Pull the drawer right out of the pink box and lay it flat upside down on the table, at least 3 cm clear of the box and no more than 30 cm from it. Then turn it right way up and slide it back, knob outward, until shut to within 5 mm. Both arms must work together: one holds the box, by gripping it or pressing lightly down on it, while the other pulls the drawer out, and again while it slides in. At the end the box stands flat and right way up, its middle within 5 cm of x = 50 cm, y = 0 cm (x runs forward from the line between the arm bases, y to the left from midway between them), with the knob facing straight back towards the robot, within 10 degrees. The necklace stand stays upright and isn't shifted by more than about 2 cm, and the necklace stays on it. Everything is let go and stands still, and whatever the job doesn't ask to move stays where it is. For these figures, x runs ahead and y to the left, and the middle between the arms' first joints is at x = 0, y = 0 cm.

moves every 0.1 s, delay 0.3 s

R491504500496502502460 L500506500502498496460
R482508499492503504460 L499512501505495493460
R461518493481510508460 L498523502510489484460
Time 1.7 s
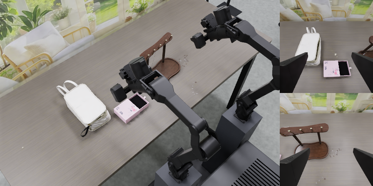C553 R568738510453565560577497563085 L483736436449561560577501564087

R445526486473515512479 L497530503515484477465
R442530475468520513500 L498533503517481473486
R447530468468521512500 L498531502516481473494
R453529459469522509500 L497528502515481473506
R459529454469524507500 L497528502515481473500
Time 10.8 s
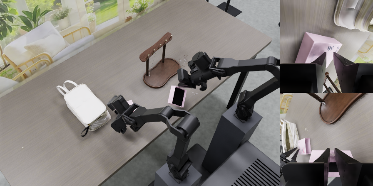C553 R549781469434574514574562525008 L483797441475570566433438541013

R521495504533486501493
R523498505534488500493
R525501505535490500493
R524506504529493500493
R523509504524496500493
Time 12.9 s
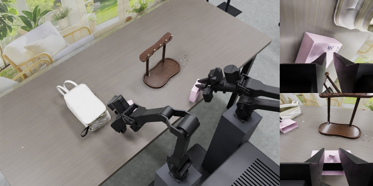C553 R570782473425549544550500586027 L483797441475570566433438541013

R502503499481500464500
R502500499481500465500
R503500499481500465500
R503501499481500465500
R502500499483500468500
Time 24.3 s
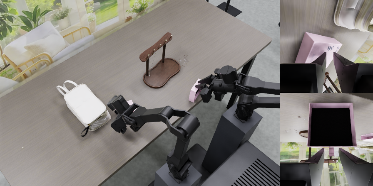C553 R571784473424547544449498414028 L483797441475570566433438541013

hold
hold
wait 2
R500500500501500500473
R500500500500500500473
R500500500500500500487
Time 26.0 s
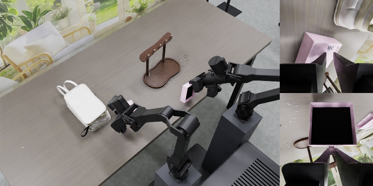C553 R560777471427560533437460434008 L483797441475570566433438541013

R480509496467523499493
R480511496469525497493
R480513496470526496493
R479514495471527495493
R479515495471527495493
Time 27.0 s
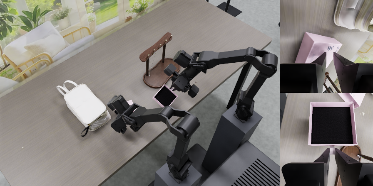C553 R539788466452588505430458558008 L483797441475570566433438541013

R472518492484521492493
R480512494490513495493
R487508496494508496493
R491506497498503498493
R492505497
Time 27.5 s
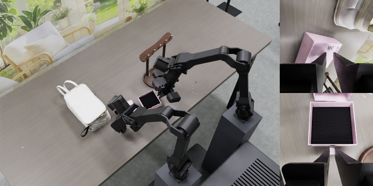C553 R524798462466594492460493591008 L483797441475570566433438541013

R496504498
hold
hold
hold
hold
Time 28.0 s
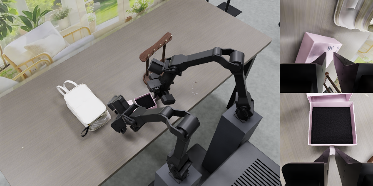C553 R521800461468594490464497593008 L483797441475570566433438541013

R496500498
R493501495
R493501496
R494500498
R497500498
R500500498
R502499497
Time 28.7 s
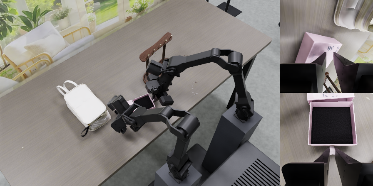C553 R518801459468594490464497593008 L483797441475570566433438541013

R502498497
R500499499500499502493
R499501500499499503493
R497504500498498504493
R494504500497496505493
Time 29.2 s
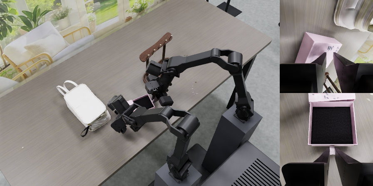C553 R518801458468594491464497593008 L483797441475570566433438541013

R491506499497496506493
R490507500497496506493
R489505498498497505493
R489504497499499503493
R494503498
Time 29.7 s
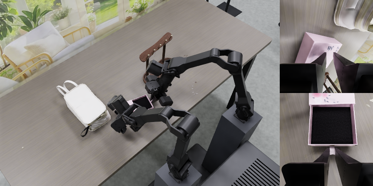C553 R516802459460591485460497591008 L483797441475570566433438541013

R497501499
hold
hold
hold
R496499498
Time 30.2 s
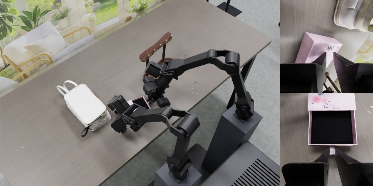C553 R512804458457589483458497591008 L483797441475570566433438541013

R491498496500500499493
R485499492
R480499491
R478499490
R479500489
R481500490
R483499491
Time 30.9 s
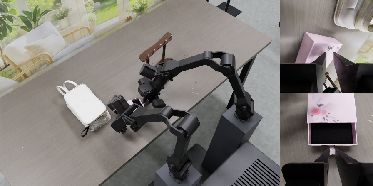C553 R506804455458589483458497591008 L483797441475570566433438541013

R488499494
R493500496
R496500498
R497500498
R498499498
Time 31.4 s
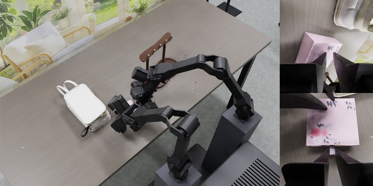C553 R498804451458589483458497591008 L483797441475570566433438541013

hold
hold
hold
R500500500 L501492497
L501485493
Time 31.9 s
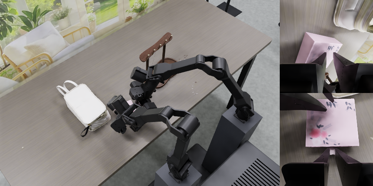C553 R497804450459590484458497591008 L482797440474570566433438540013

L501473487500498501500
L502465482501496501500
R501497500 L505464477501494501500
R500493501 L506466475501493501500
R500490504500505499493 L505474481500494501500
R500489508500509498493 L503483488500496500500
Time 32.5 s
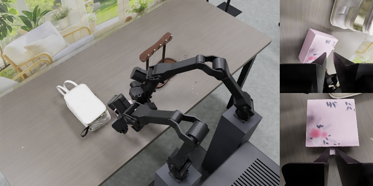C553 R497804450458589484458497591008 L484787434473571565431439539013

R500488512499521495493 L500492495
R498487515499530494493 L498496498
R498490515500535494493 L499497500
R498494513501534495493 L499497501
R499498512501534497493 L498497501
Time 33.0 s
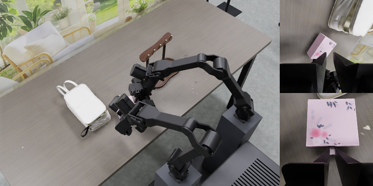C553 R497799454460591491477500597008 L486779427469572562428439534013

R499499514502535499493 L498497500
R500501516502535501493 L498497500
R501502519503535502493 L499497501
R505506525503535504493 L499497501
R508509532504534505493 L499497500
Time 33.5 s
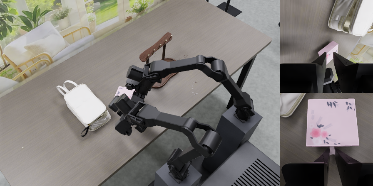C553 R496797461468593515536497593008 L486779427469572562428439534013

R510511533503526504493 L498497500
R510510531502518504493 L498497500
R508507523501509502493 L499497501
R505504514501505501493 L498497501
R502504506 L498497500
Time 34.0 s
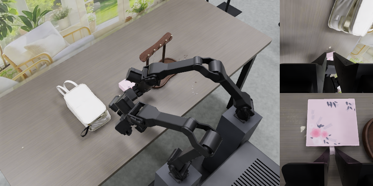C553 R499801474476590536579497561008 L486779427469572562428439534013

R501506502 L498497500
R500505503 L499497500
R499502505 L499497501
R499500507 L499498500
R500501508 L499497500
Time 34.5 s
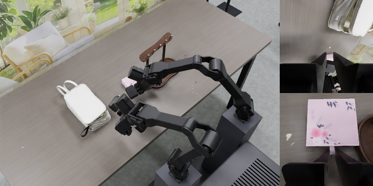C553 R501803479477589538583497556008 L486779427469572562428439534013

R500500505 L498497501
L498497501
L498497501
L499497501
L499497501
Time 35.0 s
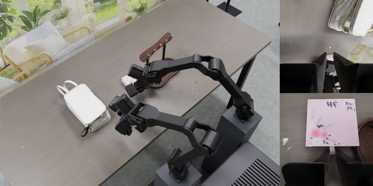C553 R500804482477589539583497556008 L486779427469572562428439534013

L498497500
L498497500
L499497501
L499497501
L498497500
L498497500
L498497500
L499497501
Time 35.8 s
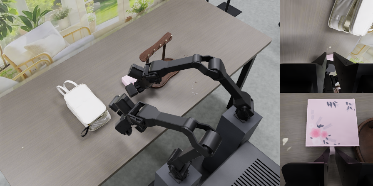C553 R500804482477589539583497556008 L486779427469572562428439534013

L499497501
L498497500
L498497500
L498497500
L499497500
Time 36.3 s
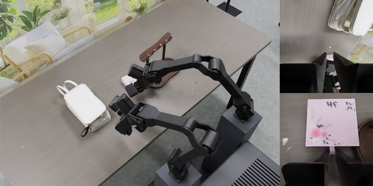C553 R500804482477589539583497556008 L487779428469572563428439535013

L499497500
L499497501
L499498501
L499498500
L499498500
L499498501
L499497501
R500500500500500500531 L499498501
R500499501500500500531
R500500500500500500527
R500499500500500500505
R502494497
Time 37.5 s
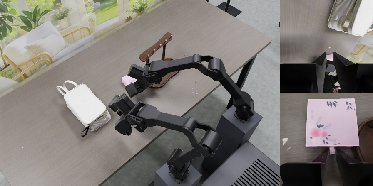C553 R501804482477589539583497556023 L486779427469572563428439534013

R503487495500500502500
R510476484498499505500
R516467476497498507500
R520464471495497510500
R520466469494497512500
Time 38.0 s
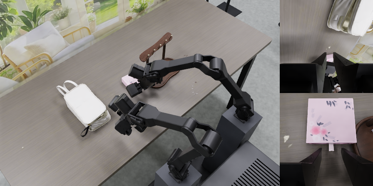C553 R502801481477590538583498556037 L486778427469571563429439534013

R515476477495498510500
R510485485497499506500
R504493494499500503500
R501497498
hold
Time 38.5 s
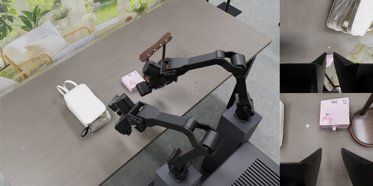C553 R510787468462587530579515559037 L486778427469571563429439534013

hold
R499498500
R499498500
R499498500
hold
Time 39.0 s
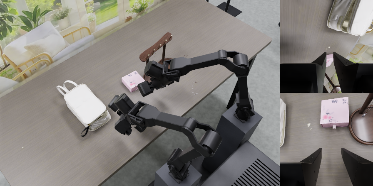C553 R511786467461587529579516559037 L486778428469571563429439534013

hold
hold
hold
hold
hold
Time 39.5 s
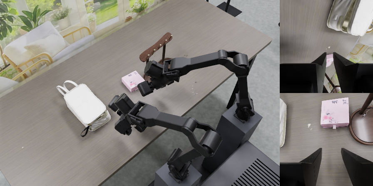C553 R511786467460587529579516559037 L486778428469571563429439534013

hold
hold
hold
hold
hold
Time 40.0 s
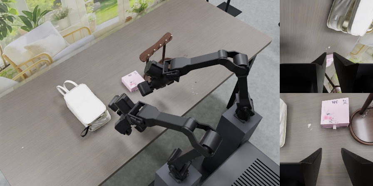C553 R511785467460587529579516559037 L486778428469571563429439534013

done
